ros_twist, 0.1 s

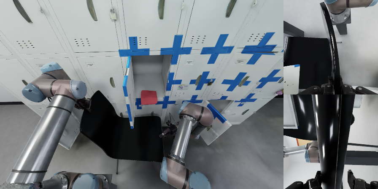R 344 -157 -6, -50 86 3, 1 3 -100, 51. L 362 335 399, -11 -24 -96, 3 97 -25, 11. Camera -51 -15 982, 68 1 -73, -1 -100 -2

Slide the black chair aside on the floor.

right_twist: {linear: {x: -0.002, y: -0.060, z: 0.000}, angular: {x: 0.00, y: 0.00, z: 0.00}}
right_gripper: {position: 0.012}
left_twist: {linear: {x: 0.000, y: -0.060, z: 0.000}, angular: {x: 0.00, y: 0.00, z: 0.00}}
left_gripper: {position: 0.000}
